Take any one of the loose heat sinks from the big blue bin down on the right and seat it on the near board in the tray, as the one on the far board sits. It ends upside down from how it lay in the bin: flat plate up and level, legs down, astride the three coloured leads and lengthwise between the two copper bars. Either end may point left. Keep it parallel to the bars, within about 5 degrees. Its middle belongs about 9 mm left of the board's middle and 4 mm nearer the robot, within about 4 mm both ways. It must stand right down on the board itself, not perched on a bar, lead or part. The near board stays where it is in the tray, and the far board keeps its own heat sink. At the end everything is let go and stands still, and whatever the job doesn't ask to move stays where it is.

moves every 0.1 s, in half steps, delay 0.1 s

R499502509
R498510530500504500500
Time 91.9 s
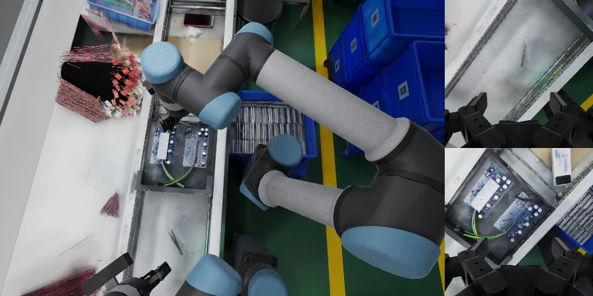C575 R470663317500600501581500559085 L450663208499600500581501559085

R499522566499510498500
R504536603497514497500
R513548634497518497500
R530558657497520497500
R551568673495524498500
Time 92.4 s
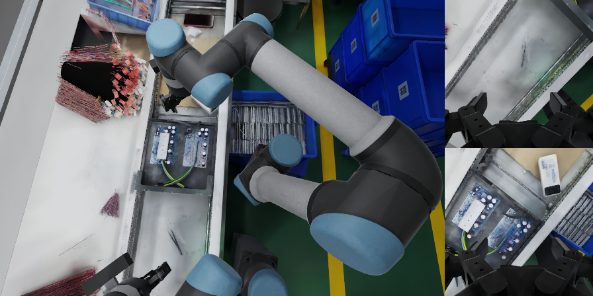C575 R471669338501600500586499551085 L450663208499600500581501559085

R577576685495526498500
R602582684493528498500
R627584677493528498500
R649586660493528498500
R665584640494526500500
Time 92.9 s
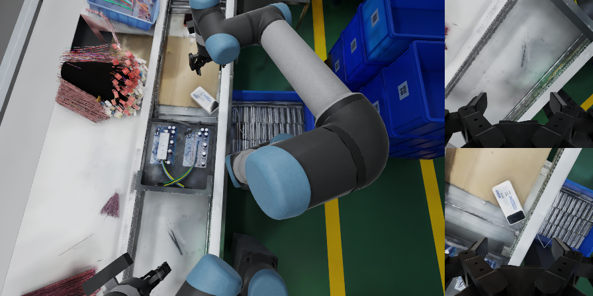C575 R492686380501600496595500532085 L450663208499600500581501559085

R670582614494526502500
R665576588494524502500
R649570564494522502500
R629558542494516502500
R599546525496512501500
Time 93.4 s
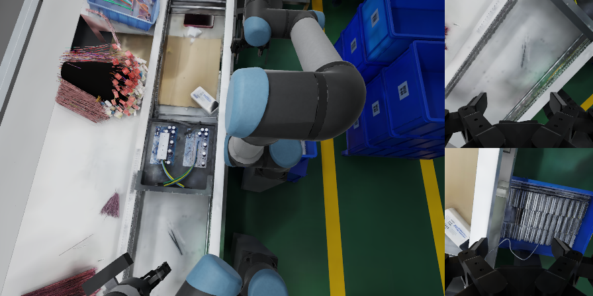C575 R528702404499600493599502514085 L450663208499600500581501559085

R561530509496508501500
R526516501
R507508495
R500504496
R500504496
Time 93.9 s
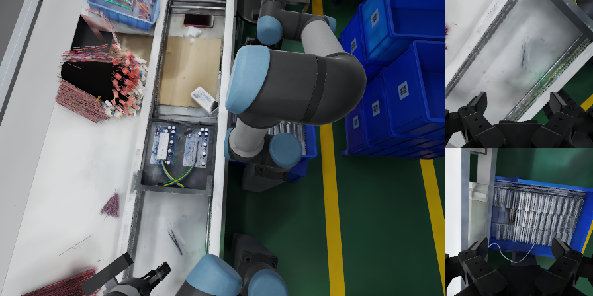C575 R539706406498600492600502509085 L450663208499600500581501559085

R500504496
R501504497
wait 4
R501506502
R504522511
R510546522
R518572532
R522594537497502499500
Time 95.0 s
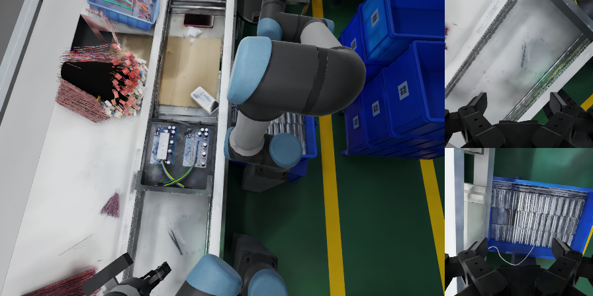C575 R540712408498600491600503509085 L450663208499600500581501559085

R525618540
R528638536497504499500
R530656529497506499500
R530670519497506499500
R529682504497506497500
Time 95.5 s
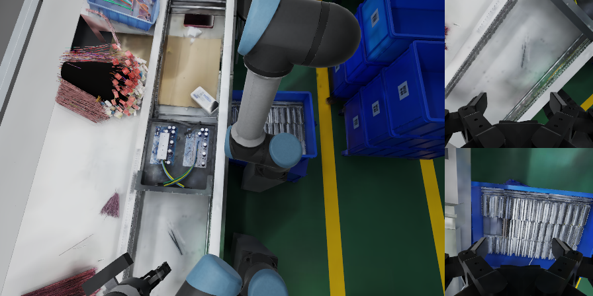C575 R546742416498599489600502506085 L450663208499600500581501559085

R525688487
R521692469495504498500
R516690451496504500500
R511684438496506500500
R506672423497506499500
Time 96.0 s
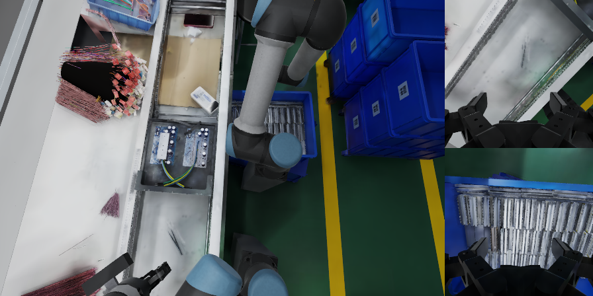C575 R551785411499599487600501502085 L450663208499600500581501559085

R500660413496506500500
R494644404496504500500
R489626400496504500500
R487608400
R484590406497504499500
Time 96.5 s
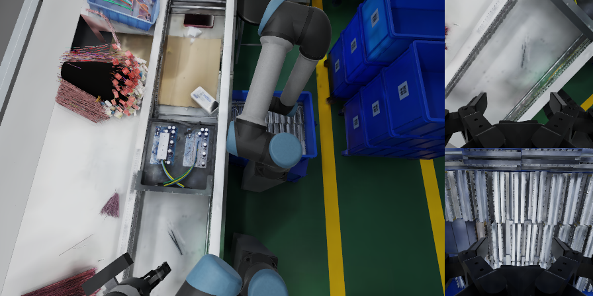C575 R550819390499599484600501499085 L450663208499600500581501559085

R486572416
R487554430
R489538448497502499500
R493522469
R497508486
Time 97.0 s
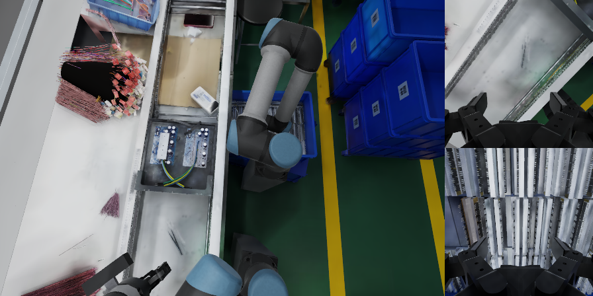C575 R546833374499598483600501497085 L450663208499600500581501559085

hold
hold
hold
hold
R501508502502498499460
R501518502502498499460
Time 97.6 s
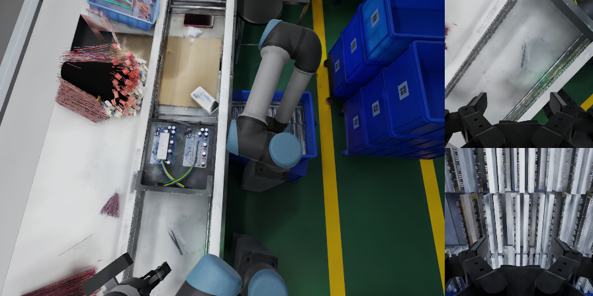C575 R546834373499598482600500496084 L450663208499600500581501559085

R499526503500498500460
R499526503500500500469
R499524503500500500484
R500522500500500500494
R501518502
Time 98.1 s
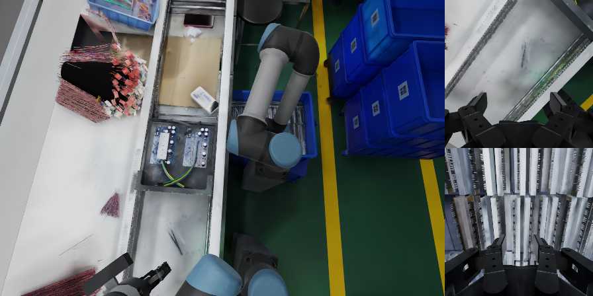C575 R546839373499598483600500497037 L450663208499600500581501559085

R500516500
R501514502
R501514502
R501512502
R500510500
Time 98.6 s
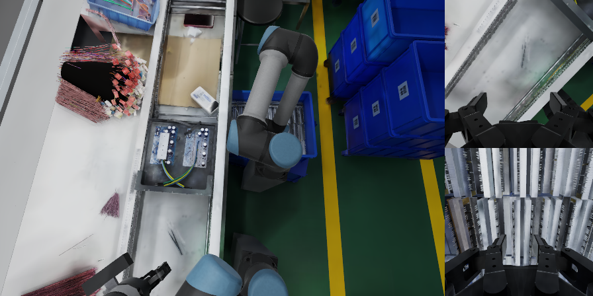C575 R546842373499598482600500497037 L450663208499600500581501559085

R498506501500500500492
R497504503500500500492
R499504503500500500494
R499504503
R499510503
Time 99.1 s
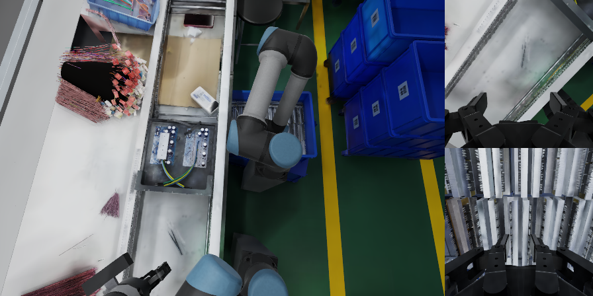C575 R546843373499598482600500497029 L450663208499600500581501559085

R499516503
R501512502
R500506500
R501498502
R501496502
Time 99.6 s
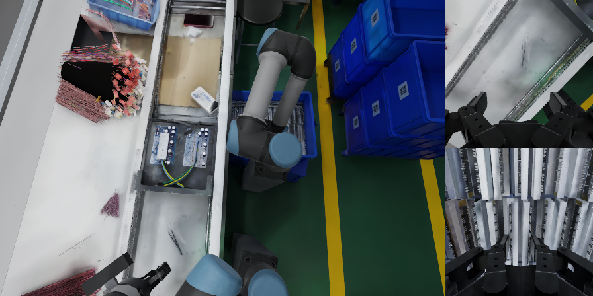C575 R546845373499598482600500497030 L450663208499600500581501559085

R501494502502500499493
R501494502502500499493
R501492502500500500486
R500490500500500500488
R501480502500500500488
R501472504500500500488
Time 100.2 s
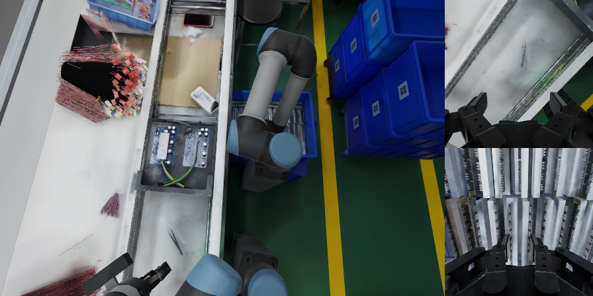C575 R546843373499598482600500497027 L450663208499600500581501559085

R500466504
R500466504
R501466504
R501466504
R501476502
